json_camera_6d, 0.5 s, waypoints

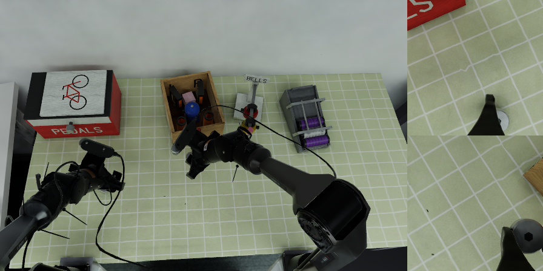R -31 62 874, -42 19 89, 48 -79 39, 29. L -261 103 843, 10 -1 100, 94 34 -9, 56. Camera 909, 4 -42 -91
{"right": {"position": [-0.031, 0.062, 0.874], "rotation": [-0.771, -0.590, -0.242, 0.478, -0.786, 0.393], "gripper": 0.029}, "left": {"position": [-0.261, 0.103, 0.843], "rotation": [0.340, -0.940, -0.039, 0.935, 0.342, -0.091], "gripper": 0.056}}

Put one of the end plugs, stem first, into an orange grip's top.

{"right": {"position": [-0.059, -0.053, 0.837], "rotation": [-0.814, -0.485, -0.321, 0.354, -0.851, 0.388], "gripper": 0.018}, "left": {"position": [-0.291, 0.155, 0.843], "rotation": [0.192, -0.977, -0.090, 0.979, 0.197, -0.045], "gripper": 0.056}}
